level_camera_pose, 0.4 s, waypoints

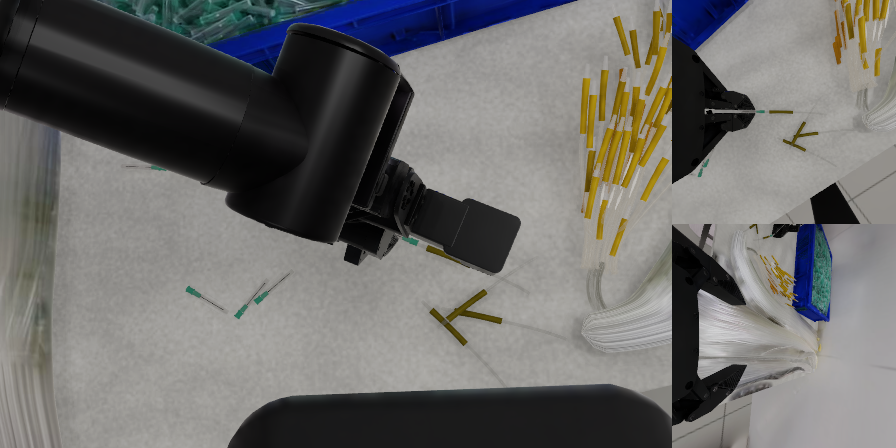R 437 699 103, -26 59 77, 94 -2 34, 103. L -96 852 151, 0 100 0, -40 0 -92, 5. Camera 866, -17 97 18, 99 17 0
R609675276474559577594498534103 L476713288500600500460500408005

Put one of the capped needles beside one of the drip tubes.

L477713287500600500460500408000
